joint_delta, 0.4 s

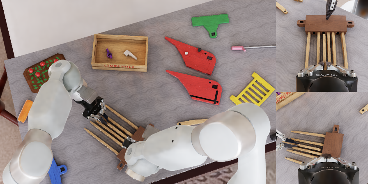R joints 67 86 -116 117 -133 29 16, 419 -31 150, 35 3 -93, -62 -74 -26, 0. L joints -34 -82 101 -40 -54 -35 80, 529 44 102, -40 -30 -86, -62 78 1, 8. Camera 164 15 1458, 32 -8 -95, -25 -97 0

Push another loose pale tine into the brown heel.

R448481520477446525539500 L506505477502519505506492
